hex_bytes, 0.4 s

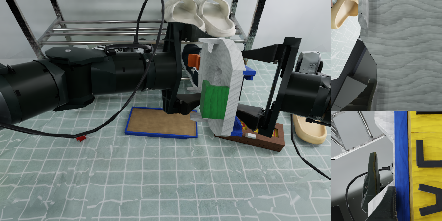R 103 205 264, -83 17 53, -8 91 -41, 74. L 72 210 301, 89 24 40, 6 -91 40, 93. Camera 527, 0 72 69, 100 0 0

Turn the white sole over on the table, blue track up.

8028077FA8008008007AA8167FC79480080080D024
